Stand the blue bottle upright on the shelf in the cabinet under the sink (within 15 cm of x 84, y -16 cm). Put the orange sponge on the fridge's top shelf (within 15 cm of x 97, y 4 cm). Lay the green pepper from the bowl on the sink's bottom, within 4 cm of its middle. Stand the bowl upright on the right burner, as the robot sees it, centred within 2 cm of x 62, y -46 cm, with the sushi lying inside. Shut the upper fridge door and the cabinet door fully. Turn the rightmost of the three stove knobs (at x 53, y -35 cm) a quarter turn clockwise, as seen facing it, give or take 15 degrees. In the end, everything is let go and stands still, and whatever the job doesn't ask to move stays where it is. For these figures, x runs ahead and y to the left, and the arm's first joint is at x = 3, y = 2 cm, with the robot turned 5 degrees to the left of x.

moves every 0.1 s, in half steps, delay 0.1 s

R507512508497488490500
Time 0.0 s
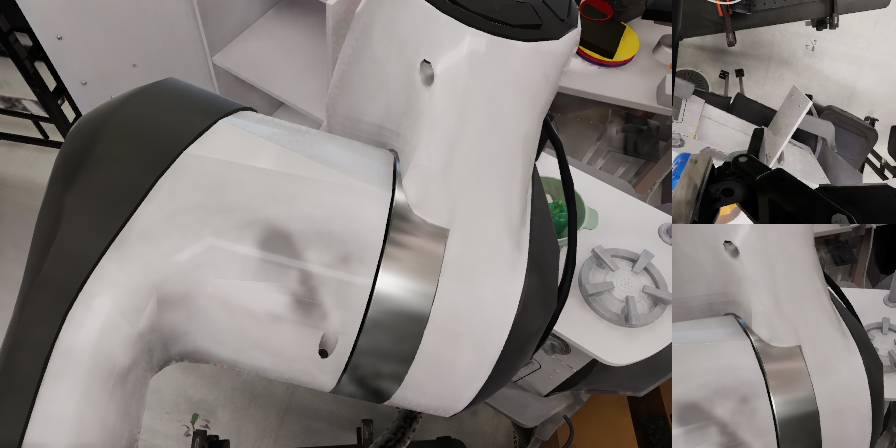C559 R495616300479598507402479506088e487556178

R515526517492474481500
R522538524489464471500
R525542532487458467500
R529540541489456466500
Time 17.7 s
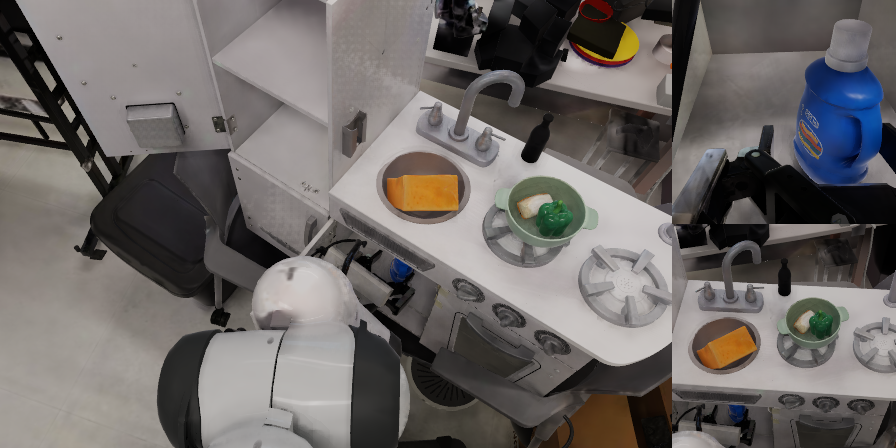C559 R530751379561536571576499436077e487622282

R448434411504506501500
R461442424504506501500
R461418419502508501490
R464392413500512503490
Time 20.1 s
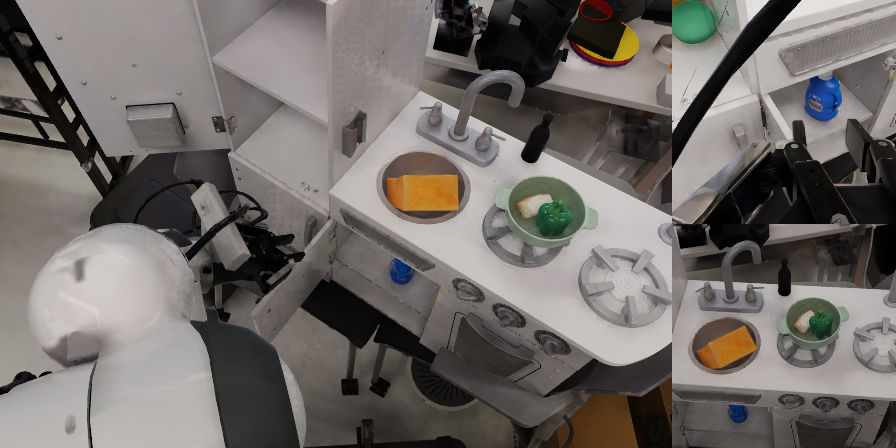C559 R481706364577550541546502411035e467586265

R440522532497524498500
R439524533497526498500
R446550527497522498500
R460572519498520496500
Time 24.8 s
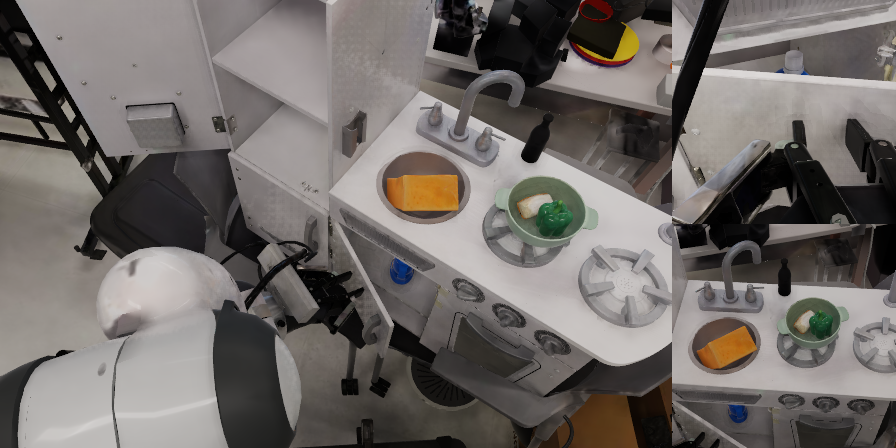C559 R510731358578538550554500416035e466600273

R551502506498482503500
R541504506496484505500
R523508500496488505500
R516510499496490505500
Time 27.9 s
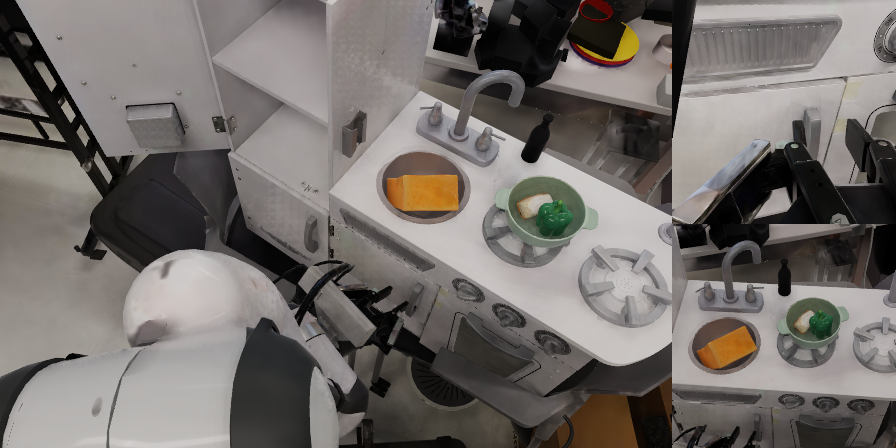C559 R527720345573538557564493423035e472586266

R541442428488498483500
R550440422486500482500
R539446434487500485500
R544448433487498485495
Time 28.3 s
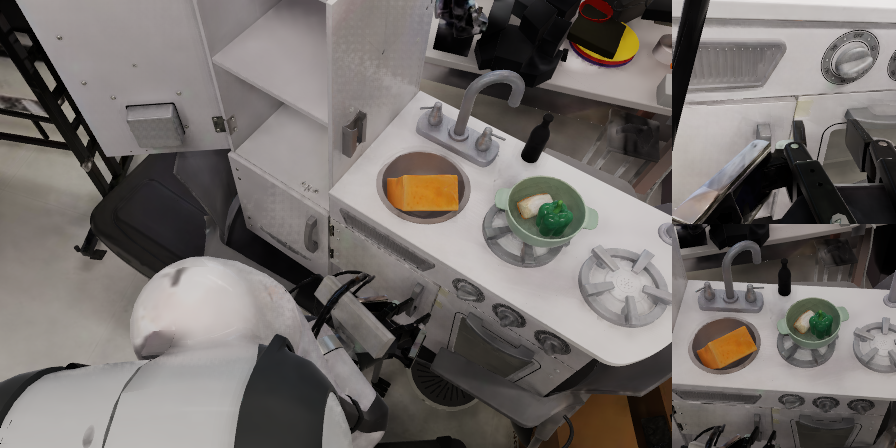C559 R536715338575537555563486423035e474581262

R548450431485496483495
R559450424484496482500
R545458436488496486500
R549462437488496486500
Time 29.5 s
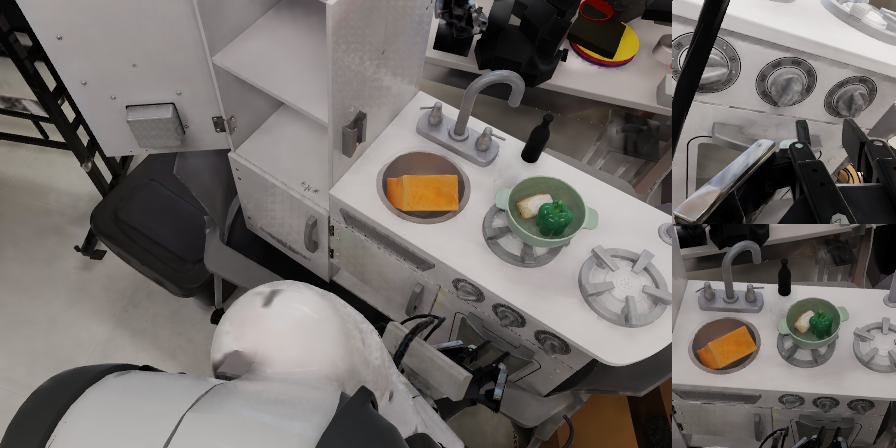C559 R564708318578532555563461433030e483576258

R554496473490492487500
R541496484493492489500
R541502499495496491500
R535506514498496493500
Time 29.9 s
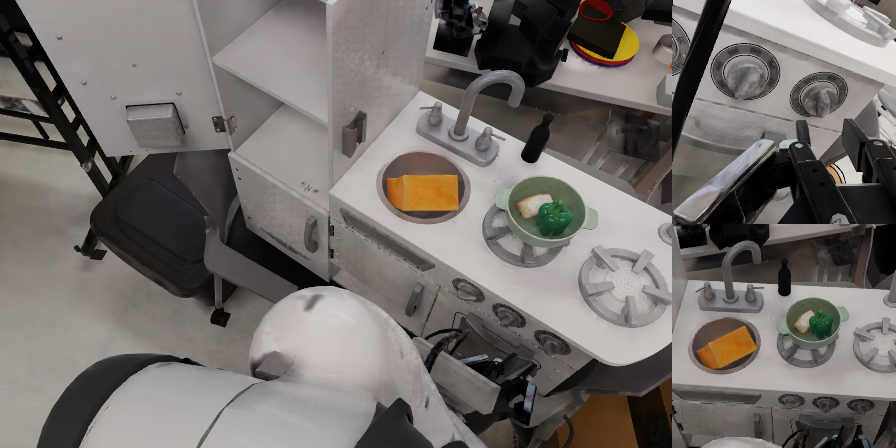C559 R572708313577531555563456436030e487577259

R532508525499498494500
R521508519
R518510516
R513512513e494520518
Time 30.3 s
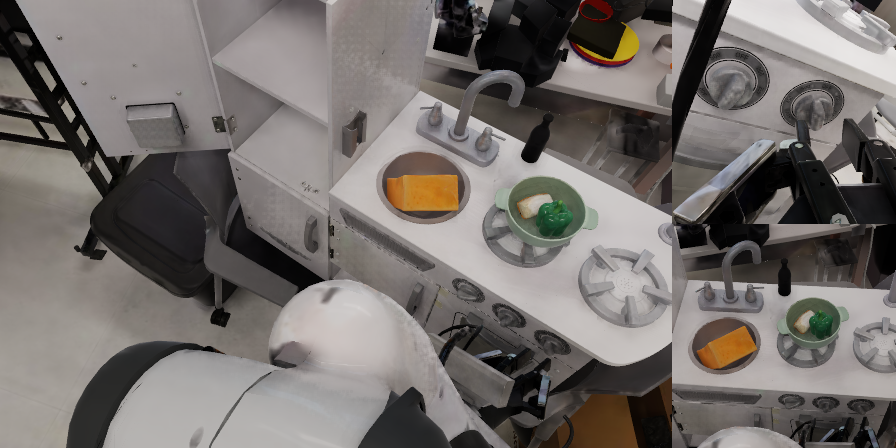C559 R578708316578529556562454437030e489579261

R510510513e493518515
R510510513
R509508512
R507508513
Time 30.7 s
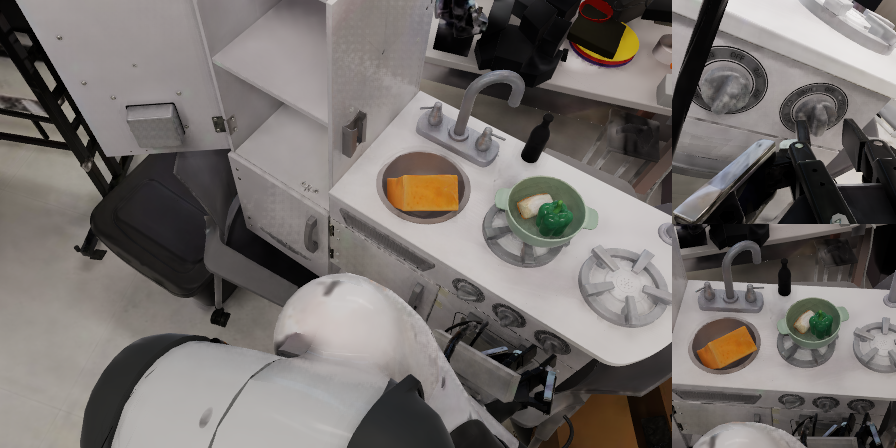C559 R581710318578529556562453437030e489582263

R507508511
R504506508
R500504503
hold
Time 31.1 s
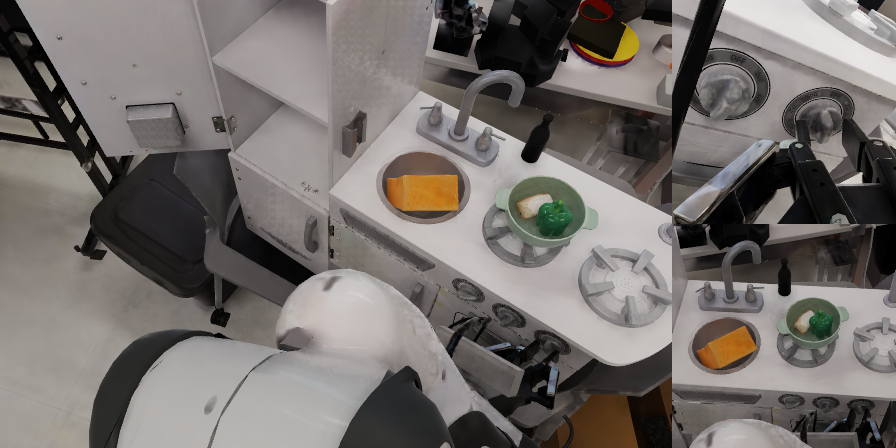C559 R582711320578529556562453437030e489584265

R497502498
R494500498
R494500498
R496500499
R496500499
R496498499
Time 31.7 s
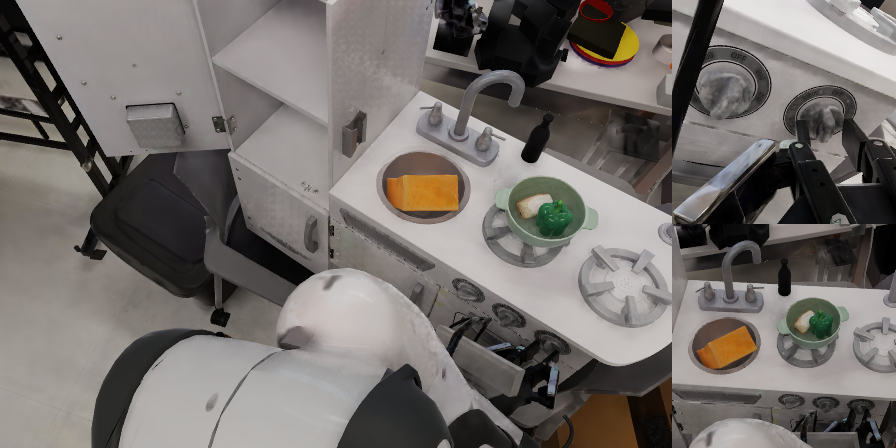C559 R582711320578529556562453437030e489584265

R496498499
R496498499
R496498499
R496498499
R496498499
R496498499
R496498499
R496498499
R497498498
R497498498
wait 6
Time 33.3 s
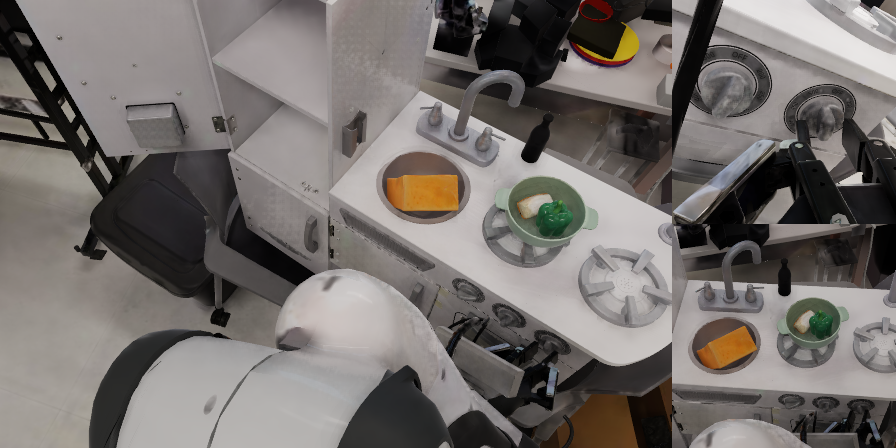C559 R582711319578529556563454437030e489584265

hold
hold
R502500501498498499470
R502500501498498499470
R502500501500500500473
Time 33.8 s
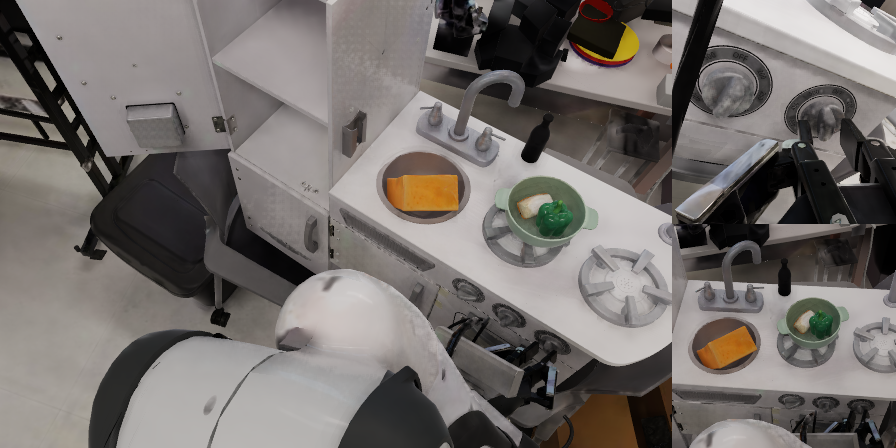C559 R582711320577530556563454438022e489583264

R503498500500500500483
R500500503500500500488
R500500503500500500488
R500500503500500500488
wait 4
R500500503512504507490
R500500503526508515490
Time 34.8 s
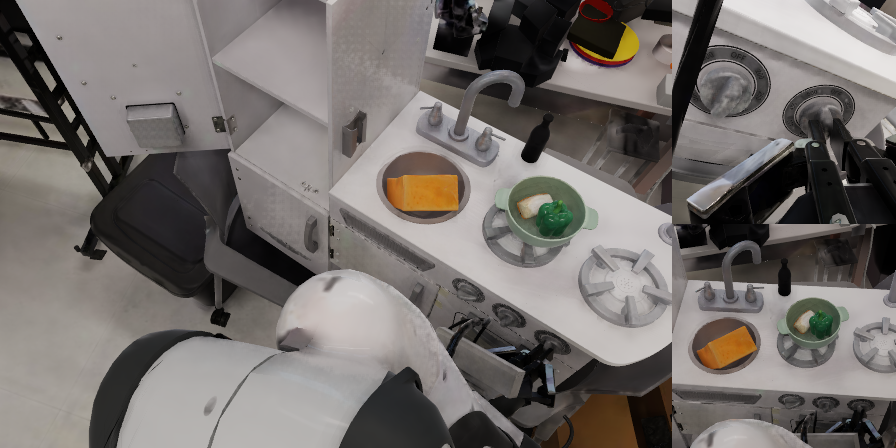C559 R582711319577529556563454437012e489583264

R500500503536510523490
R500500503543510526490
R500500503545510527490
R500500503546510528490
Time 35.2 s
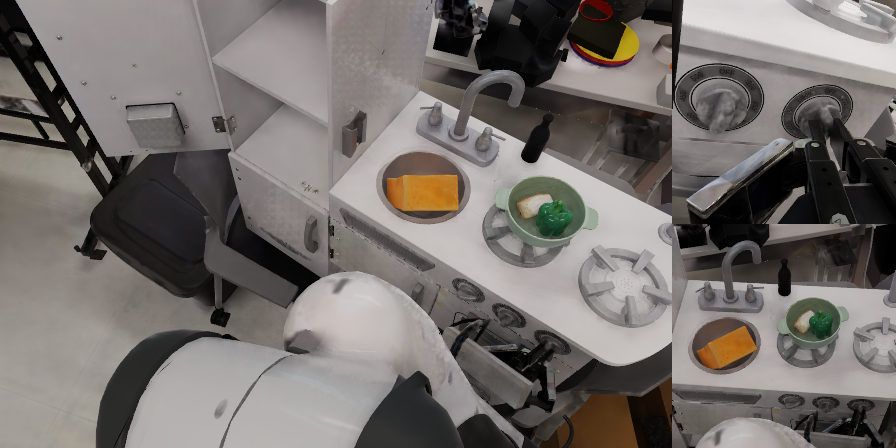C559 R582711319577529557564470429012e491583264

R500500503546512528490e516502499
R500500503548512530490e512504501
R500500503546512528490
R500500503548510527490
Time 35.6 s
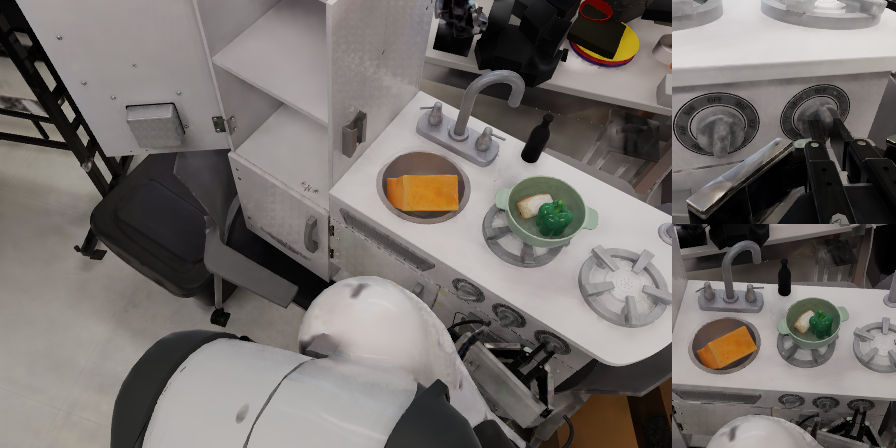C559 R582711319577528558561496421013e493583263

R500500503548510527490
R500500503548512527490
R500500503546512528490
R499500502546514528490e506508505
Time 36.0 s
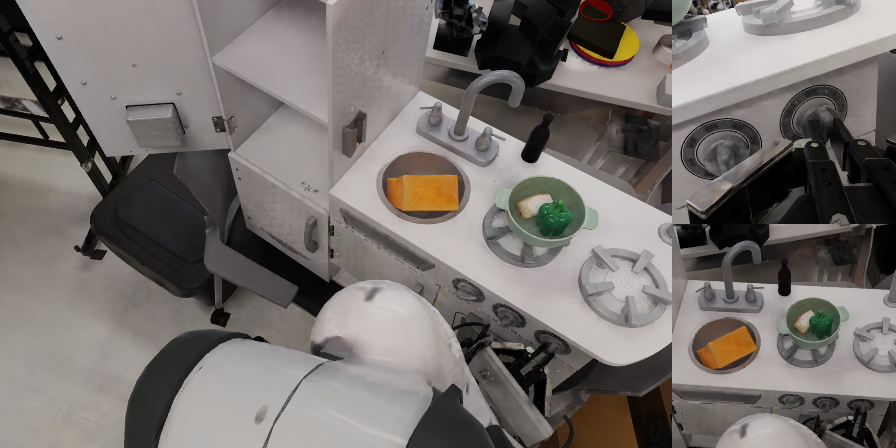C559 R582711319576526559555521420013e495583263

R499500502546516528490e504508505
R500500500545518527490
R500500500546520526490
R500500500547520524490
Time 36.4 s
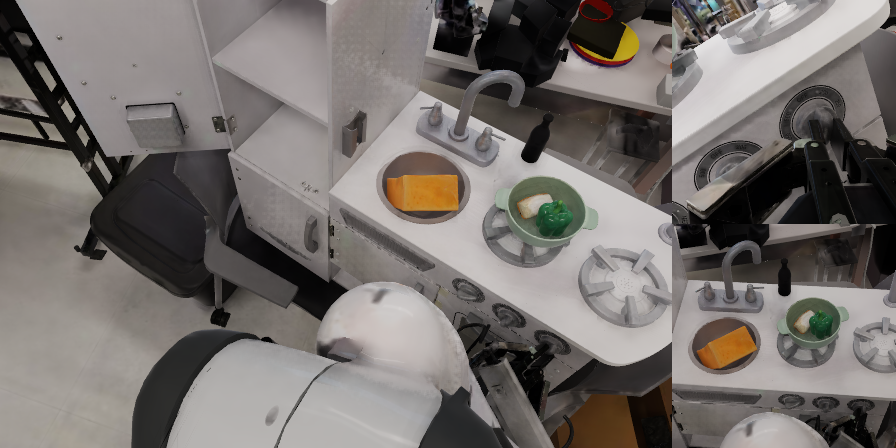C559 R582711319577525559545545423013e496583263

R500500500547520524490
R500500500547520524490
R500500500547520524490e501510508
R500500500547520524490e501510508
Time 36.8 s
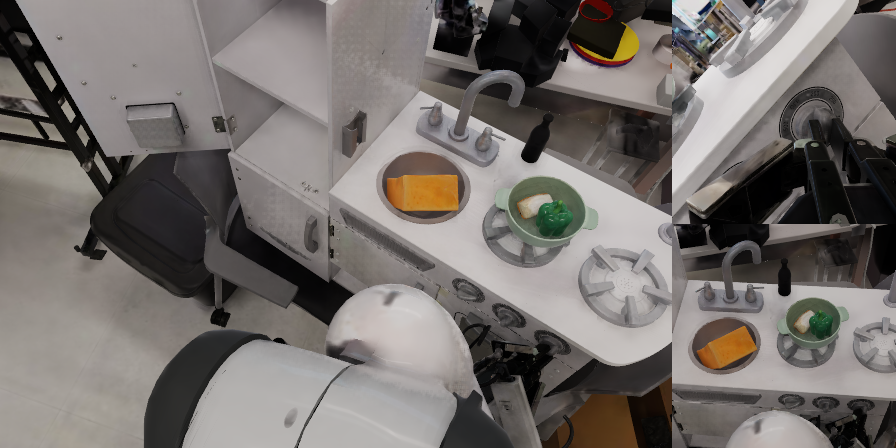C559 R582711319579523557531566432012e498583263

R499500502547518524490
R499500502547518524490
R500500503533514516490
R500500503521510509490
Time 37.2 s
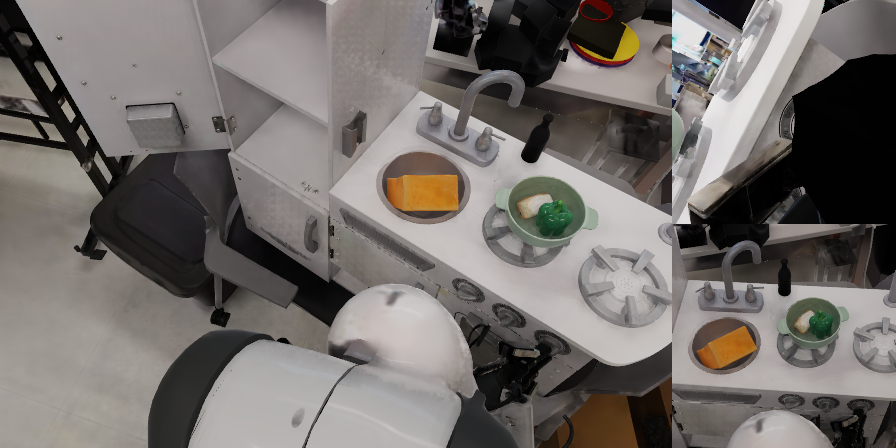C559 R582711319580521556516582446012e498584263

R500500503512506501490
R500500503507504501490
R500500503506504499490
R500500503504504498490
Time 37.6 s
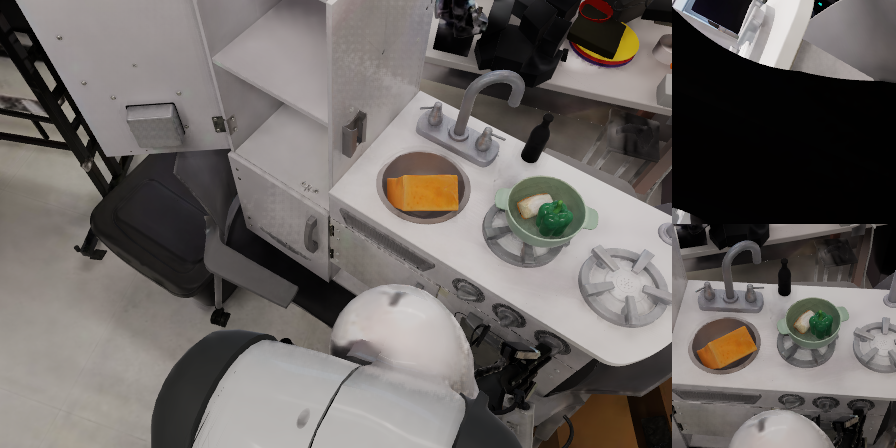C559 R582711319581521555512586450012e499584263

hold
hold
hold
hold
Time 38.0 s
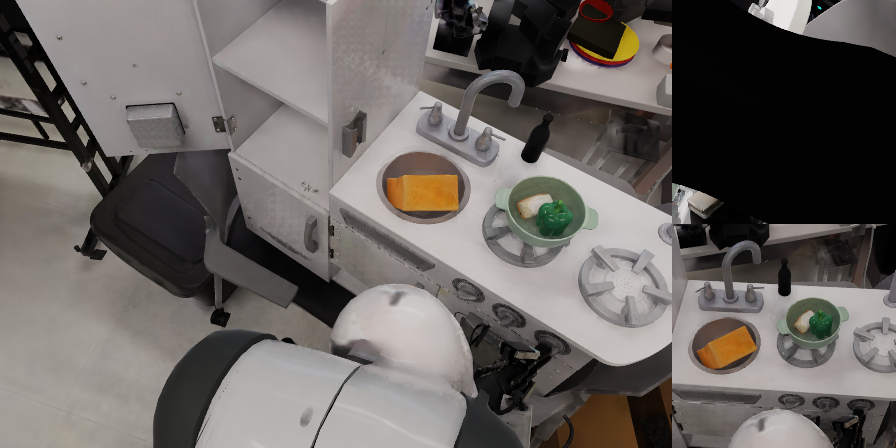C559 R582711319582520554511586451012e499584263

hold
hold
hold
R497500500500498500524
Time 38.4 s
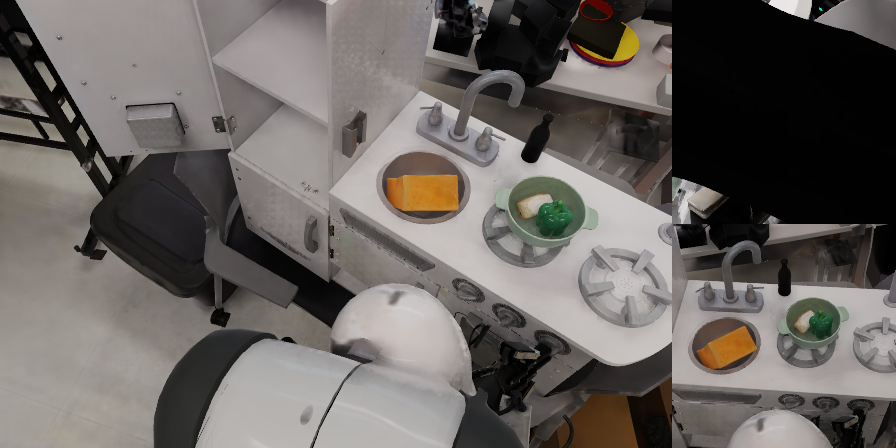C559 R582711319582520554512586451012e499584263

R494498498500498500524
R475494486500498500524
R459494465499500502514
R436484455493500502509
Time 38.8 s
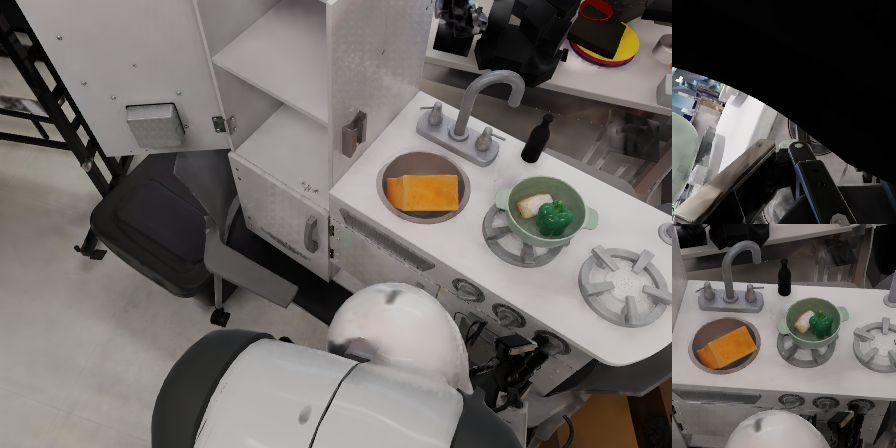C559 R580710321581518555513587452033e498584263

R420470450491500505500
R422462454488498506500
R418438485477496510508
R416422511469492514509
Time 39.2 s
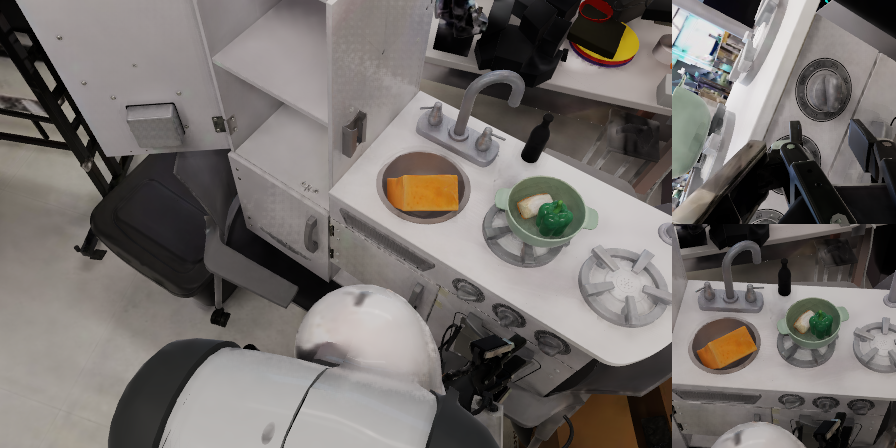C559 R570708320580520557514586451041e494580260

R410406534461490518515
R404396545458488521508
R402394545458486521515
R401398549458486521509
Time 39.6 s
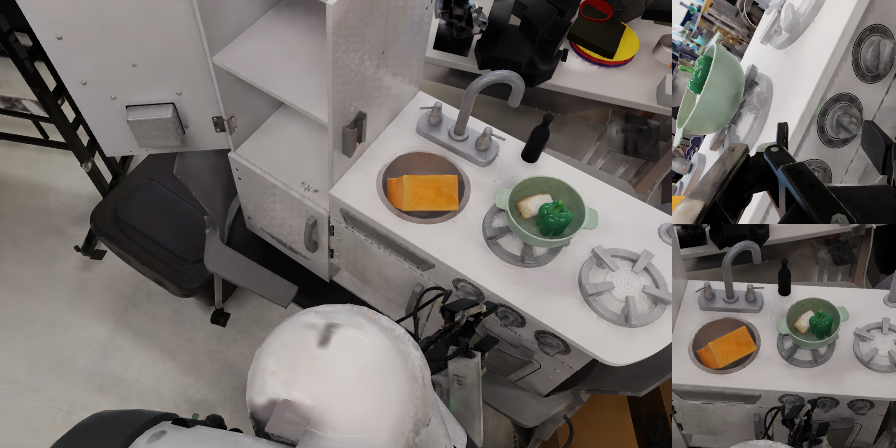C559 R558696328576533556511578438058e491568247

R407410552457484522516
R411420555457482522508
R426434559461478528513
R439446562464478530506
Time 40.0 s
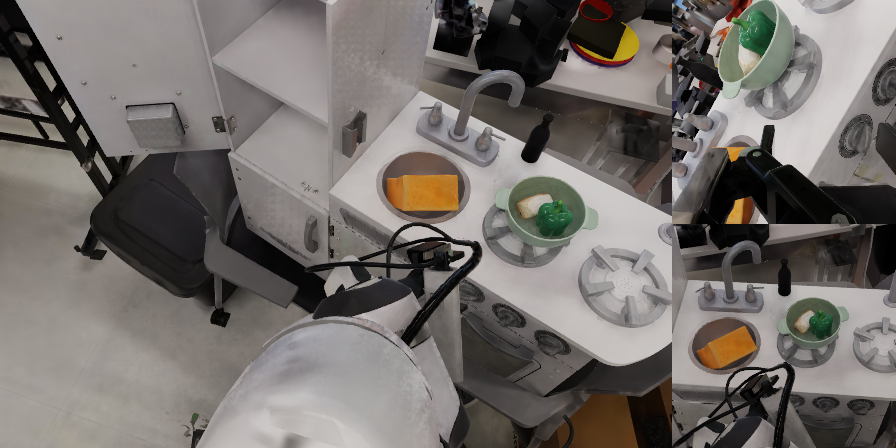C559 R544680339568551553509566425076e489560233

R458460564467476535505
R474468563471476538500
R489480560475476539500
R500490548482480529500
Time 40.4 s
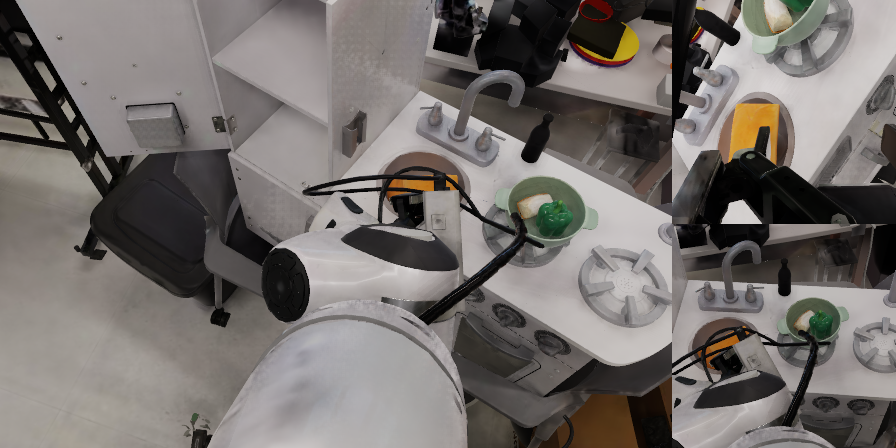C559 R536672349553569548506554416081e490559230

R503500545486482527500
R502506537490484523500
R500504543489484524500
R504502541493484522500
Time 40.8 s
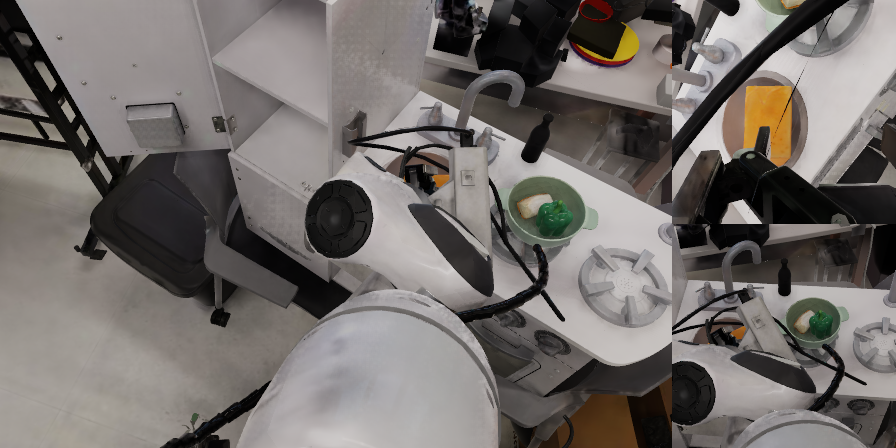C559 R536670355540580545504548412081e492560232

R509498547492484527500
R511500541494484521500
R516498551492484527500
R518498562487482533500
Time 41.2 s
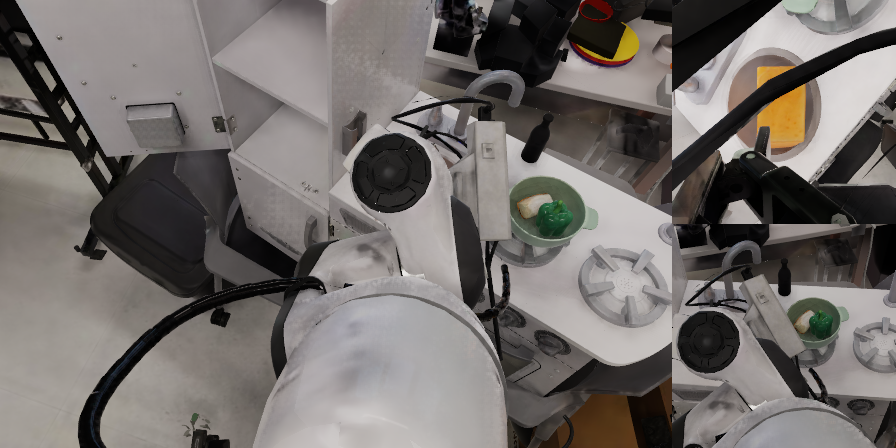C559 R535668360526586544503544410081e495561234

R519504573485482536500
R521510580486482535500
R521516567492486524500
R520534556495490516500
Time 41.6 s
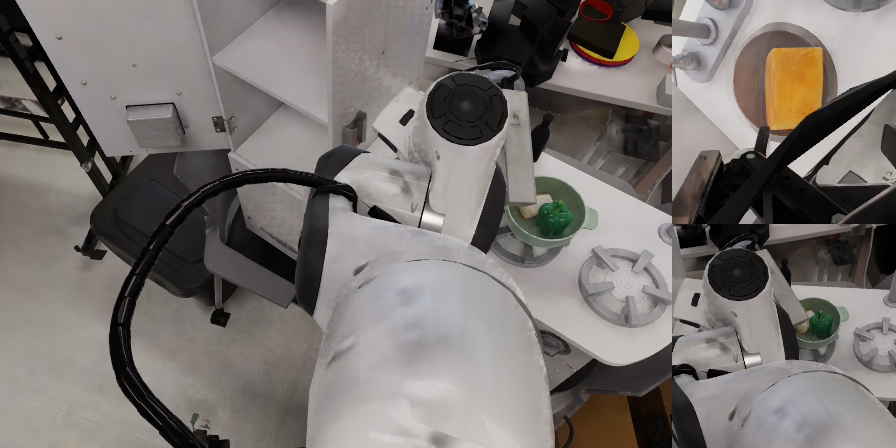C559 R535667368507592538504538407081e501564238

R518544542498494509500
R515548532499498507500
R515542527
R516534522
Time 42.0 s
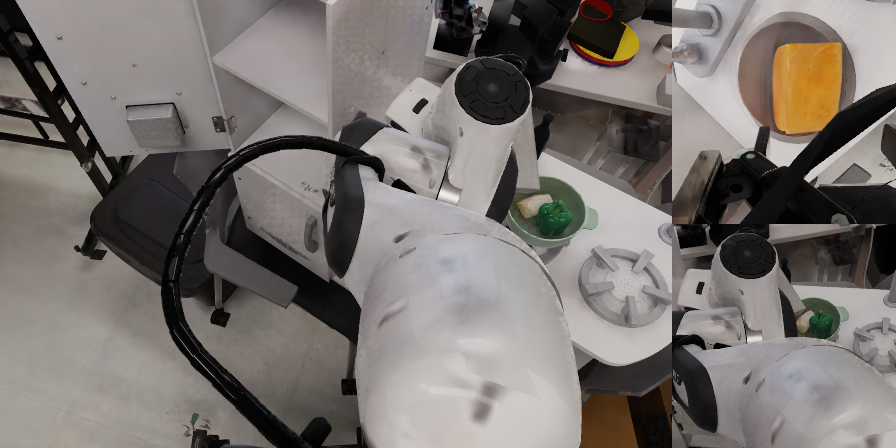C559 R535672373501593536504536407081e505569244

R518526519
R519524518
R519522518502498501500
R519524518
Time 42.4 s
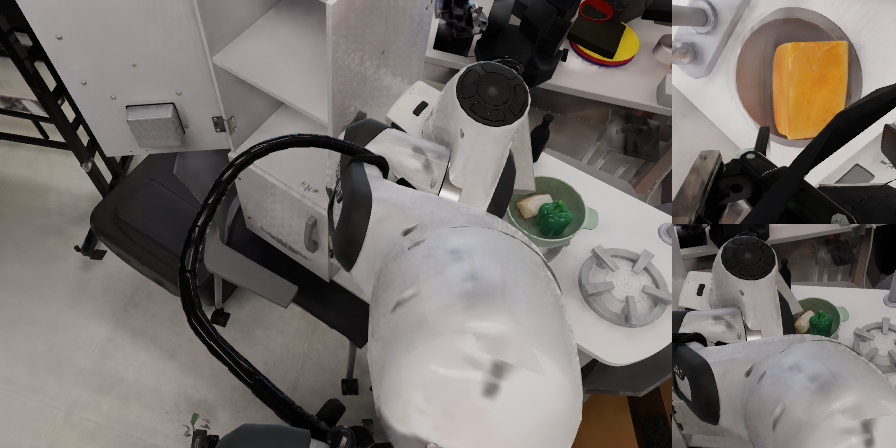C559 R535675375500593536504536407081e507571246

R519522515
R520518510
R519512508
R518508506
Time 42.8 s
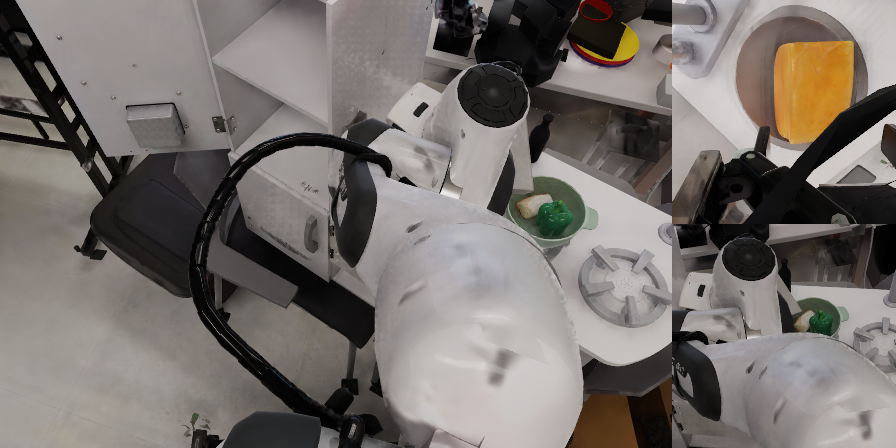C559 R535677376499594535504535407081e508573248

R519506505
R516506505
R512506504
R505504504
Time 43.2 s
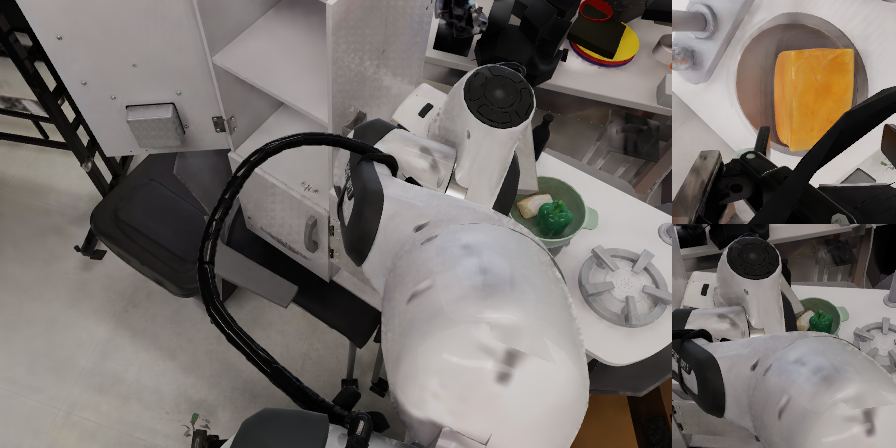C559 R537678377499593536504536407081e509573248

hold
hold
hold
hold
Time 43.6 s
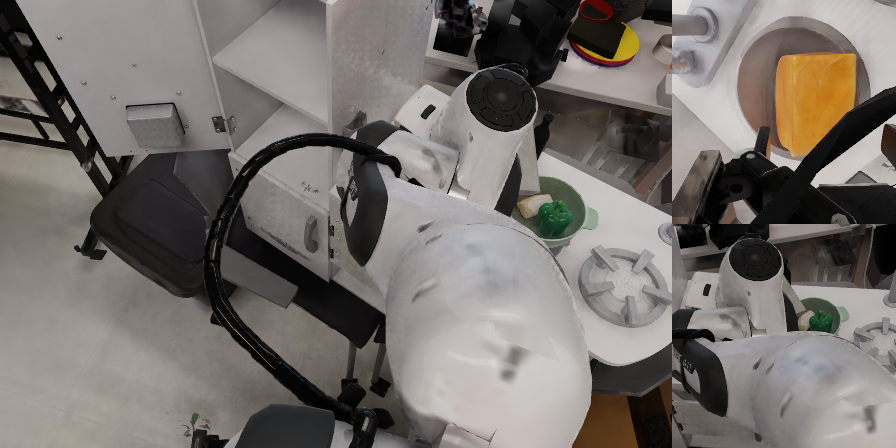C559 R538679377499593536504536407081e509574249

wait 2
R499520507
R499542514
R498558522
R500564526
R504558528
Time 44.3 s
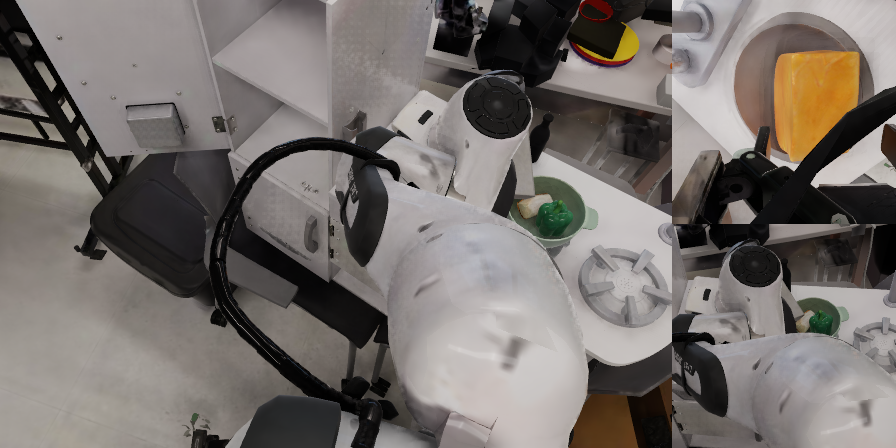C559 R537683378498593536504537407081e510576251

R506540522
R507530521
R508522516
R506520515
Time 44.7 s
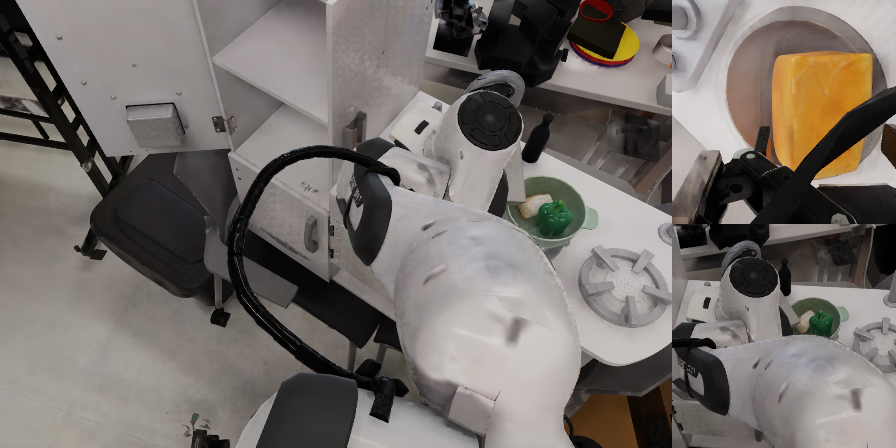C559 R537690381497593537505537407081e512580254

R507522513
R507522513
R507522513
R507522513
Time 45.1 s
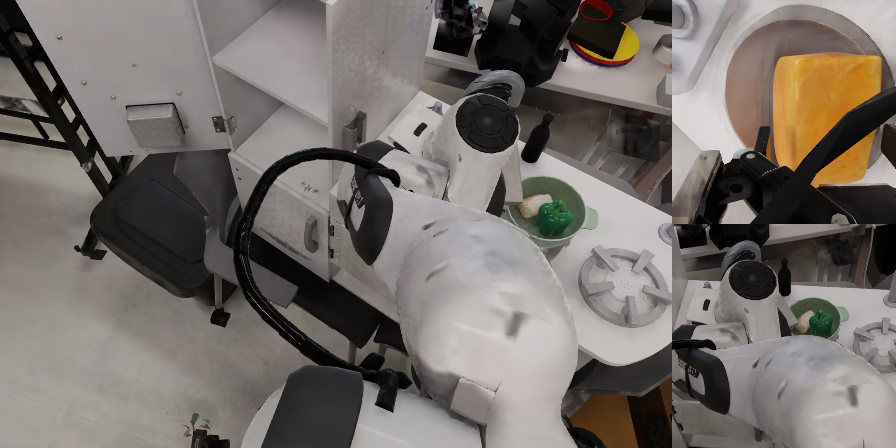C559 R536692382497593537505537407081e513582256

R507518511
R507512508498504496500
R508506506498504496500
R509504505498504496500
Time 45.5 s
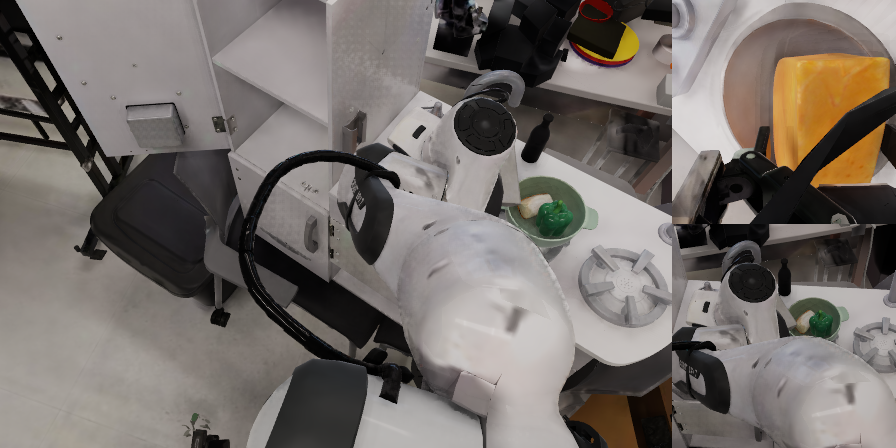C559 R536694383497593537505537407081e513584257

R509502502498504496500
R509504502498504496500
R507504501
R504504501
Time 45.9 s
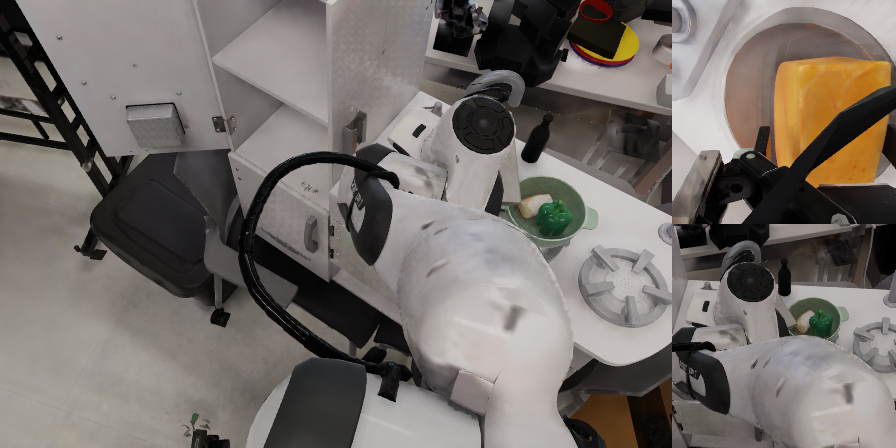C559 R537694384498593537505537407081e513584257

hold
hold
hold
hold
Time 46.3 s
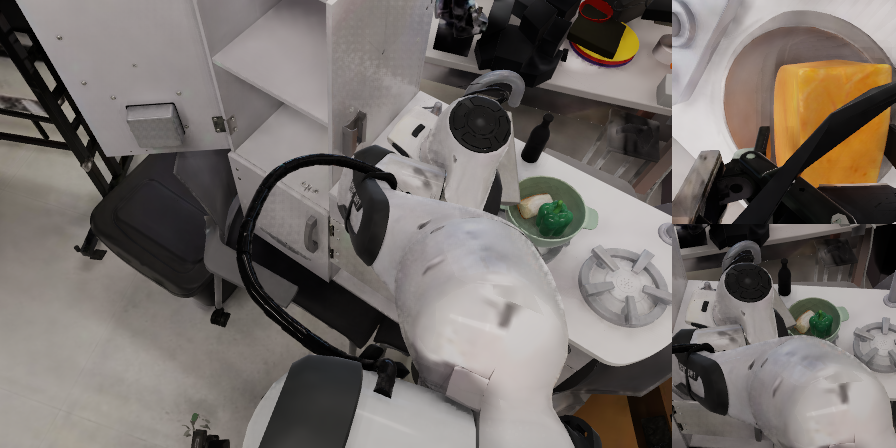C559 R538695384499593536504536407081e513584258

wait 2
R498498499500500500460
R498500499500500500460
R498500499500500500460
R498500499500500500460
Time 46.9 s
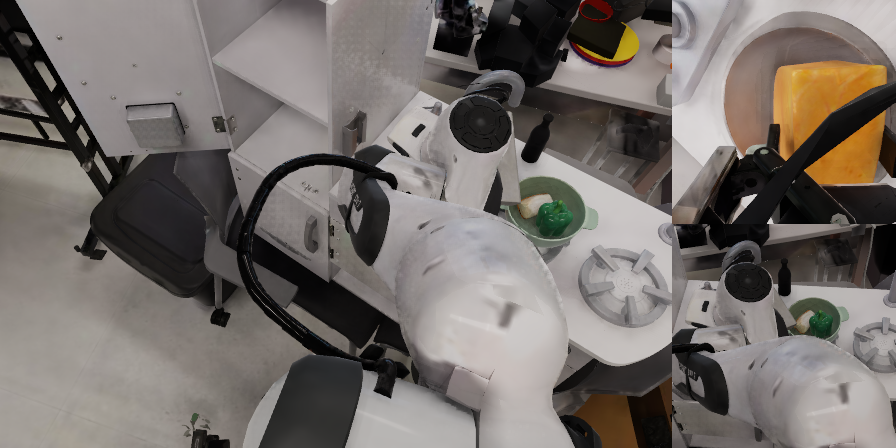C559 R538695384499593536504536407063e513584258

R498498499500500500460
R498500499500500500460
R498500499500500500460
R498500499500500500460
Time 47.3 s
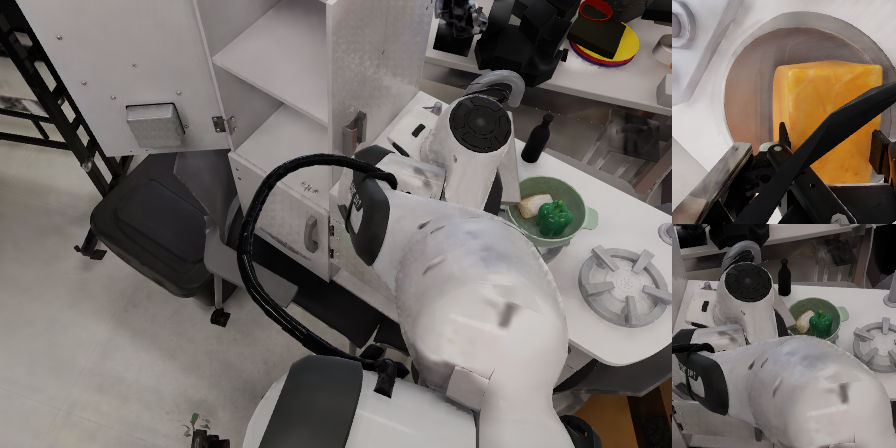C559 R538695384499593536504536407054e513584258

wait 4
R498460493
R497420488
R493388479502502501490
R488368470500504503490
R476380459504512508490
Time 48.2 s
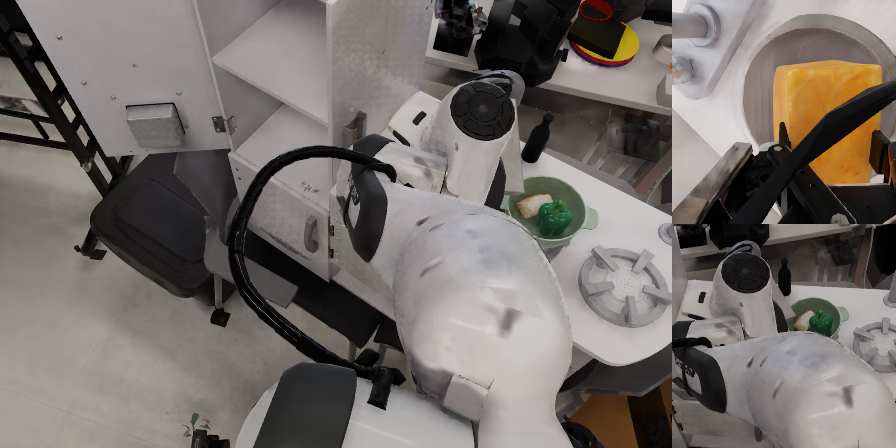C559 R538686385500592538504538408054e511581255

R464402449507520511490
R449432442512530517490e453430433
R439452442515538519490
R435460444520544520490
